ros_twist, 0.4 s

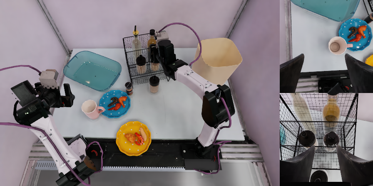R 477 -78 250, 91 24 -33, 25 -97 -2, 46. L 186 354 290, 81 -7 -58, -8 -100 1, 86. Camera -198 -23 943, 52 4 -86, 1 -100 -4

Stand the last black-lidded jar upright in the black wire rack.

right_twist: {linear: {x: -0.132, y: 0.011, z: -0.031}, angular: {x: 0.00, y: 0.07, z: 0.03}}
right_gripper: {position: 0.045}
left_twist: {linear: {x: 0.000, y: 0.000, z: 0.000}, angular: {x: 0.00, y: 0.00, z: 0.00}}
left_gripper: {position: 0.086}
